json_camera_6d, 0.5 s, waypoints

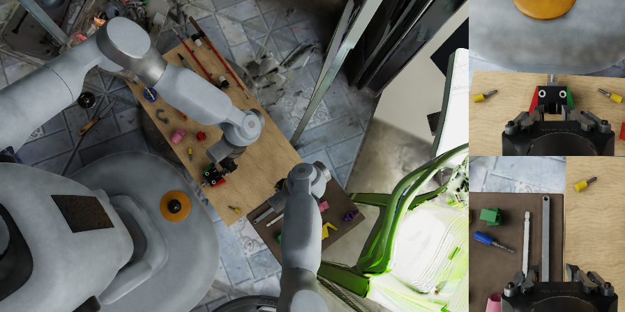R 155 134 1219, -7 23 97, -59 -79 15, 40. L -58 53 1232, -27 43 86, -64 -75 17, 27. Camera 1424, 0 -21 -98
{"right": {"position": [0.155, 0.134, 1.219], "rotation": [-0.803, 0.565, -0.193, -0.593, -0.791, 0.149], "gripper": 0.040}, "left": {"position": [-0.058, 0.053, 1.232], "rotation": [-0.721, 0.505, -0.475, -0.638, -0.751, 0.169], "gripper": 0.027}}

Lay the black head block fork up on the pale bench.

{"right": {"position": [0.159, 0.139, 1.218], "rotation": [-0.806, 0.561, -0.189, -0.589, -0.791, 0.162], "gripper": 0.040}, "left": {"position": [-0.043, 0.037, 1.191], "rotation": [-0.611, 0.518, -0.598, -0.773, -0.555, 0.309], "gripper": 0.000}}
